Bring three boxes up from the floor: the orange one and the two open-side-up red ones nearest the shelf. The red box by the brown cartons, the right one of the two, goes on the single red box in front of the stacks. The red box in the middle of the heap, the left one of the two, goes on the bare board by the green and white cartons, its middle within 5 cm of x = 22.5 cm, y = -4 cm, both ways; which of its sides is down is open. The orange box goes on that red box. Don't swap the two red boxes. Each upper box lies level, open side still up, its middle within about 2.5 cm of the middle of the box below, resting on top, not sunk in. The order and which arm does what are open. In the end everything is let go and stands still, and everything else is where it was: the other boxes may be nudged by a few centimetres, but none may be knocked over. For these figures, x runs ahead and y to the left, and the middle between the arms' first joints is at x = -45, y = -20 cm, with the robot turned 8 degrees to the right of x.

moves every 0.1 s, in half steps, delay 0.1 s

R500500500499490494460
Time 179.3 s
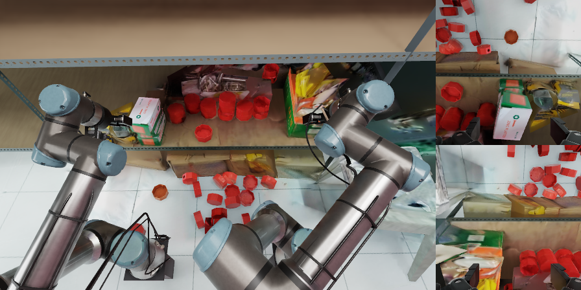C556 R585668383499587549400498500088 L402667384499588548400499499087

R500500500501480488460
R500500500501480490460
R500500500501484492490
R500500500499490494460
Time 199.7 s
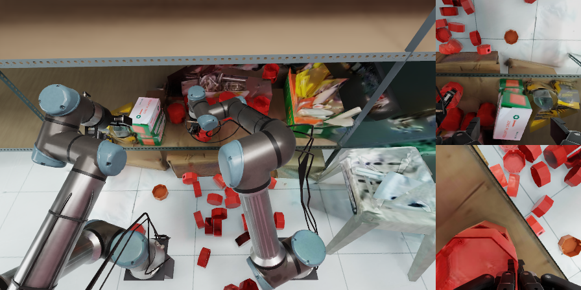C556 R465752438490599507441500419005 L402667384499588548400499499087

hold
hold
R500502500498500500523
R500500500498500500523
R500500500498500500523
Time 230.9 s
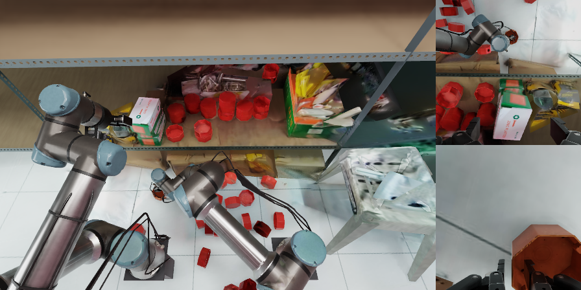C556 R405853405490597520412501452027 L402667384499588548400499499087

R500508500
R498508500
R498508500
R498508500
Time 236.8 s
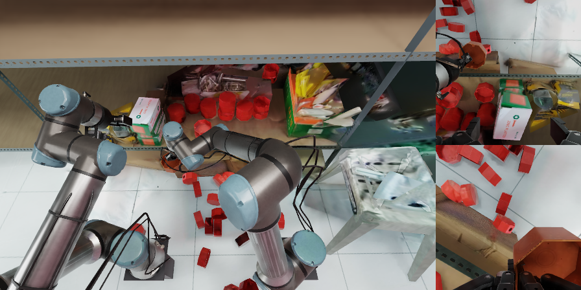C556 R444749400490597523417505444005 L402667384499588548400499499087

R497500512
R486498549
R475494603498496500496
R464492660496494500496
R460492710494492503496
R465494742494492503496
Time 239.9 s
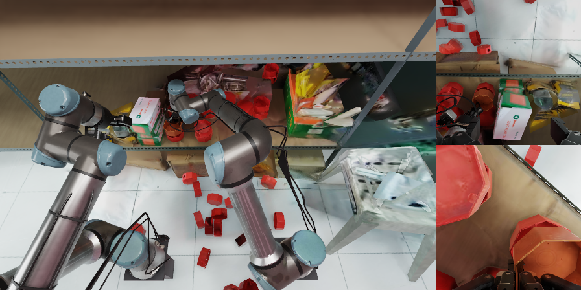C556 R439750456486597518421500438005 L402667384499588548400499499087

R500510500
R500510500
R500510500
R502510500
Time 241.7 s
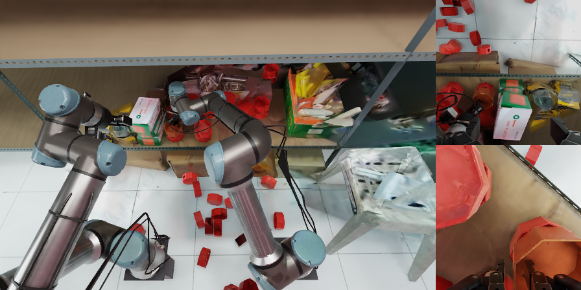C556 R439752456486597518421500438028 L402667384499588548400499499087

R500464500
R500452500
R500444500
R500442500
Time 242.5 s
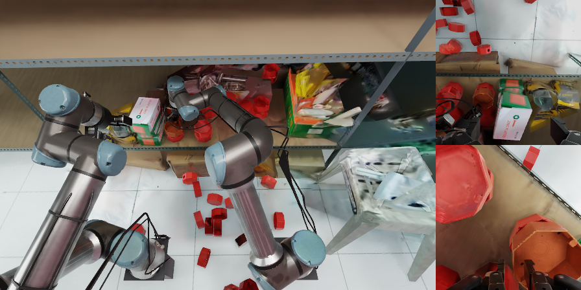C556 R440745456487598517421500438028 L402667384499588548400499499087

R500484502
R498488502
R500490502
R500490500
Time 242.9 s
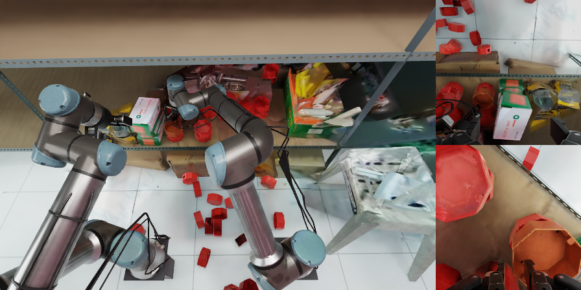C556 R440744456487598517421500438028 L402667384499588548400499499087

R500492500
R500492500
R500492500
R500492500
R500492500
R500494500
hold
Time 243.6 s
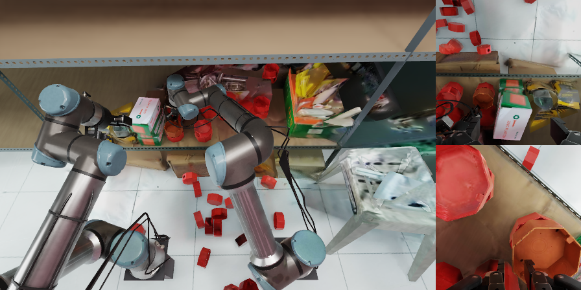C556 R440743456486597518421500438028 L402667384499588548400499499087

hold
hold
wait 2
R498478474
R494428412
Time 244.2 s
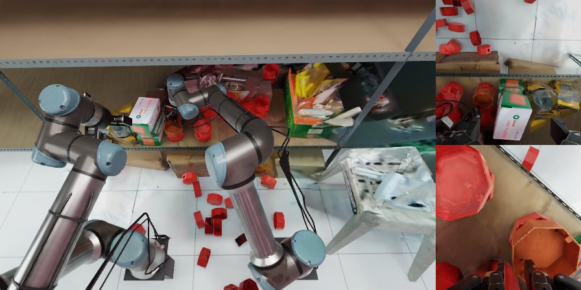C556 R440742456486597518421500438028 L402667384499588548400499499087

R495384350
R497376332
R500400363
R504436407
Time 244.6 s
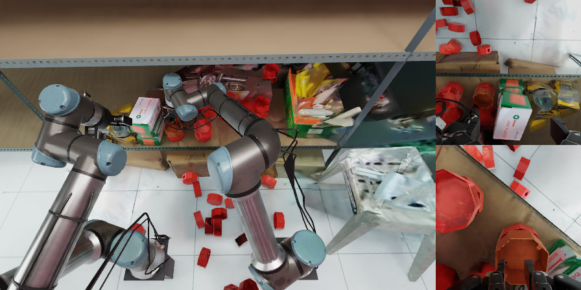C556 R439731443486597518421500438028 L402667384499588548400499499087

R503468448
R502486472
R501496486
R501500492
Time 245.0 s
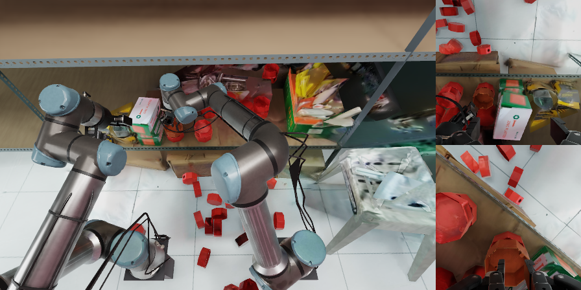C556 R439725434486597518421500438028 L402667384499588548400499499087

R500502496
hold
hold
hold
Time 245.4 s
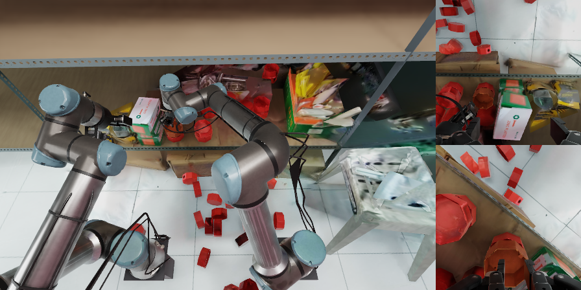C556 R439725434486597518421500438028 L402667384499588548400499499087

hold
hold
hold
hold
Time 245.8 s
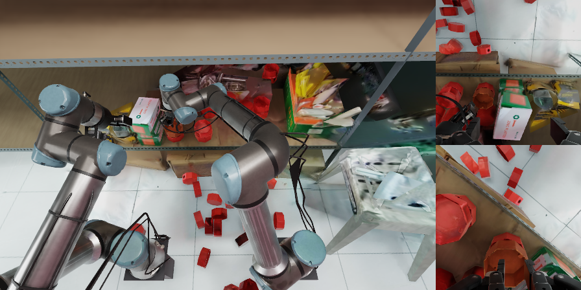C556 R439725434486597518421500438028 L402667384499588548400499499087

hold
hold
hold
hold
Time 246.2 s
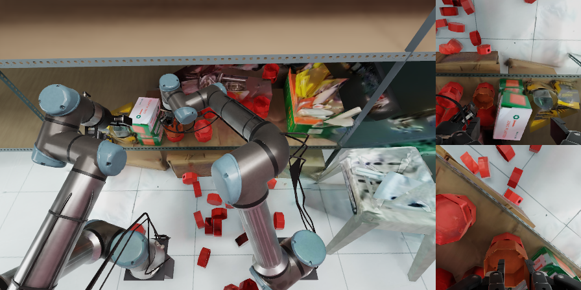C556 R439725434486597518421500438028 L402667384499588548400499499087

hold
hold
hold
hold
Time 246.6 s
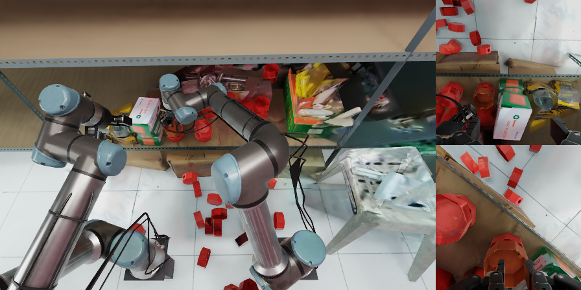C556 R439725434486597518421500438028 L402667384499588548400499499087

done
